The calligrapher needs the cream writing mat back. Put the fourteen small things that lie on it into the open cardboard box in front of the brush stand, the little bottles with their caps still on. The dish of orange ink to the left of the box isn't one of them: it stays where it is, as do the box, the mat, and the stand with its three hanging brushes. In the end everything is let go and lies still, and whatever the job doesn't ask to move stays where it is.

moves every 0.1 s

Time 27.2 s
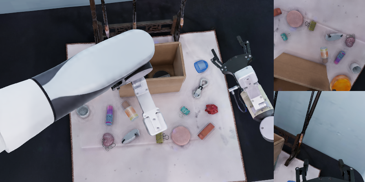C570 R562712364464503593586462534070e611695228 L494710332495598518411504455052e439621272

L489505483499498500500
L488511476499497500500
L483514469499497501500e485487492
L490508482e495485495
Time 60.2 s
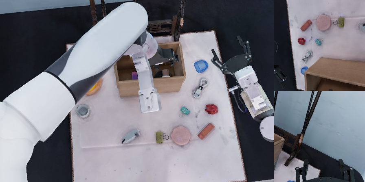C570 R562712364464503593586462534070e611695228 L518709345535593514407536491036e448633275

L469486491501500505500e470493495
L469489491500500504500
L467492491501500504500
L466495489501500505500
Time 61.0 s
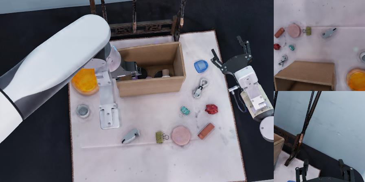C570 R562712364464503593586462534070e611695228 L493707336523596514403524491036e428628269

L466508489500500506500
L466511490501500506500
L467513489501500505500
L469517490501500505500
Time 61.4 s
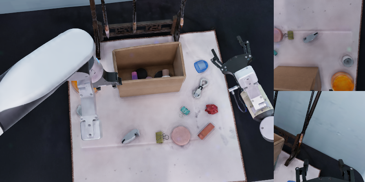C570 R562712364464503593586462534070e611695228 L479712330514598514402515492036e419629264

L472521491500500505500
L474525489499500505500
L475527489500500505500
L478527490500500505500
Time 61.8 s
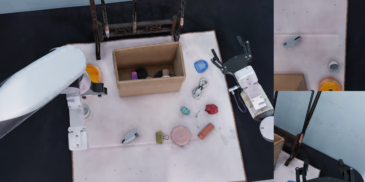C570 R562712364464503593586462534070e611695228 L469721327507599515401508492036e415631262

L481524491499499504500
L486519493499499503500
L489516495500500503500
L492514496
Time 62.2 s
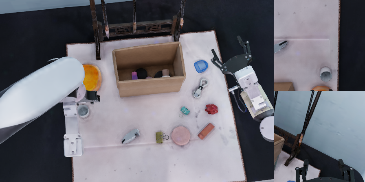C570 R562712364464503593586462534070e611695228 L463728325502599514400503491036e414633261

L494513496500500501500
L495511497500500502500
L496509497
L497507497
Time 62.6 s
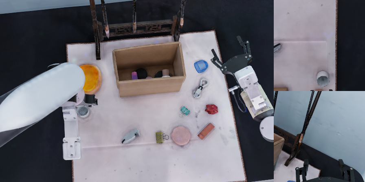C570 R562712364464503593586462534070e611695228 L462732324500599514400501491036e414635261

L496507497
L496508498499500501500
L497507498
L498504499
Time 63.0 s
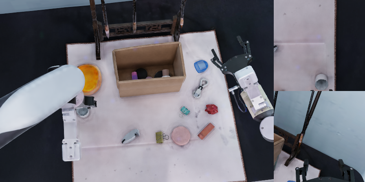C570 R562712364464503593586462534070e611695228 L460734323499599514400501491036e414636261

L499502499
hold
hold
L499509500500500501522
L499516500500500501522
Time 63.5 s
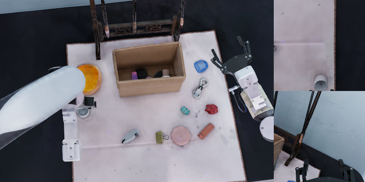C570 R562712364464503593586462534070e611695228 L460736323499599514400500492048e414637261

L500517499500500500515
L500512499
L499510499
L500509500
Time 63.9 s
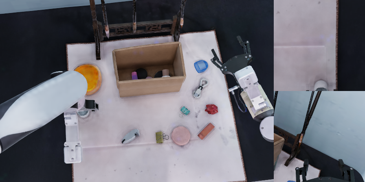C570 R562712364464503593586462534070e611695228 L460741323499599514400500492057e415639261

L500509500
L500508500
L500508500
L500508500
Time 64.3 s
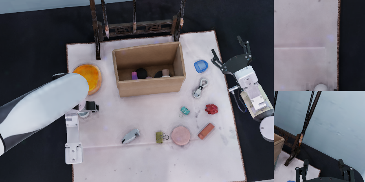C570 R562712364464503593586462534070e611695228 L460744323499599514400500492057e416640262

L500505500
L500502500
hold
hold
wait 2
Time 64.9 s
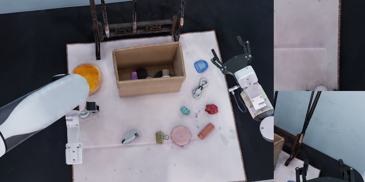C570 R562712364464503593586462534070e611695228 L460745323499599514400500491057e416641262

L500500500500500500460
L500500500500500500460
L500500500500500500460
L500500500500500500466
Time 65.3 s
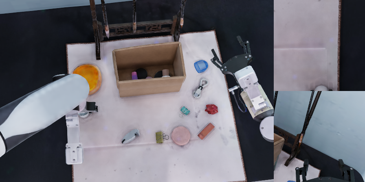C570 R562712364464503593586462534070e611695228 L460745323499599514400500491035e416641262

L500500500500500500466
L500500500500500500466
L501487500
L502474501
L509457508502500497490
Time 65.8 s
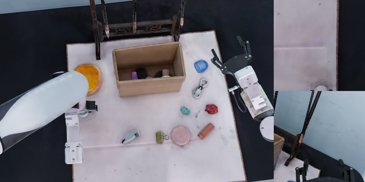C570 R562712364464503593586462534070e611695228 L461739322499599513400500491035e415638262

L516449512503500495490
L521446515503500494490
L524447517503500494490
L529451520504500495490
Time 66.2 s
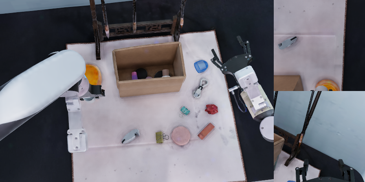C570 R562712364464503593586462534070e611695228 L469720328507598516401508491035e416631262

L533454522504500495490
L533466521503500495490
L531477521502500496490
L530483519502500497490
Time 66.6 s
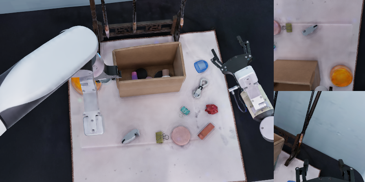C570 R562712364464503593586462534070e611695228 L481709336512597520402515491035e423628266

L532487519502501497490
L532490520502501496490
L534494519501500496490
L533499518501500496490
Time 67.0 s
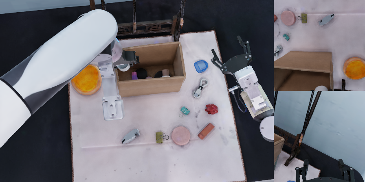C570 R562712364464503593586462534070e611695228 L493706345517596522402519491035e433628271

L535502517501500496490
L533504518501500496490
L532510517501501496490
L529516516501500497490
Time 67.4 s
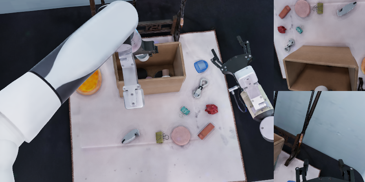C570 R562712364464503593586462534070e611695228 L506708353522594524404525492035e445632275

L522515510500500498490
L515521506501500497490
L509528505501500497490
L503537500500500498490
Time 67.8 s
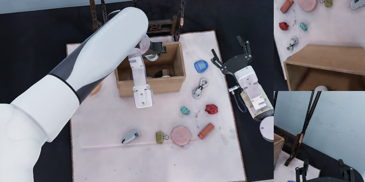C570 R562712364464503593586462534070e611695228 L511717356526593526405529492035e451638276

L502538499500500498490
L499536498500500498490
L500523498e500517498
L499519499e502515498
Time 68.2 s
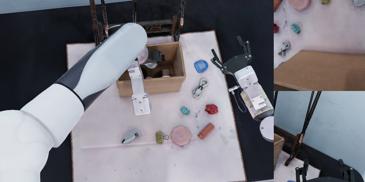C570 R562712364464503593586462534070e611695228 L511729356528592527405530493035e453645275

L502518499
L501518498
L500514498
L500511499
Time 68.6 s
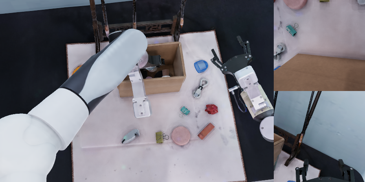C570 R562712364464503593586462534070e611695228 L511735356528592527405531492035e455649275

L500509499
L500509499
L500508499
L500508499
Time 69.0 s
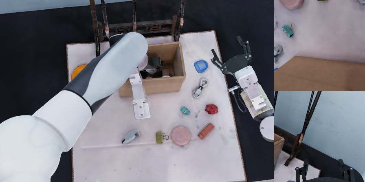C570 R562712364464503593586462534070e611695228 L511739356528592527405531492035e457651274

L500507499
L500505499
L500502499
hold
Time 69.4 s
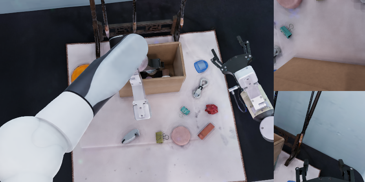C570 R562712364464503593586462534070e611695228 L511740356528592527405531492035e458652274

hold
L500500500500500500514
L500499500500500500510
L500499500500500500508
hold
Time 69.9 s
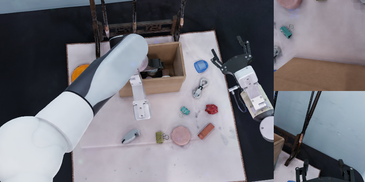C570 R562712364464503593586462534070e612695228 L512740356528592527405531492044e457652274

hold
hold
R495500492497500493500 L500485500
R491501484493500486500 L500471500
R489500482493499486500 L500459503
